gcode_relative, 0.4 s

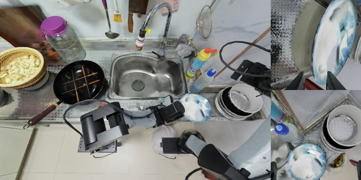R 217 -394 334, 45 -33 -83, -60 -80 0, 98. L 170 -225 50, 26 -70 -66, 23 -62 75, 28. Camera 4 8 709, 42 2 -91, 1 -100 -2

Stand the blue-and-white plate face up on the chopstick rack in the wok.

T1 G91 G1 X0.0 Y0.0 Z0.0 A0.0 B0.0 C0.0 S98.2
T2 G91 G1 X3.6 Y-11.2 Z-10.6 A0.0 B0.0 C0.0 S28.4
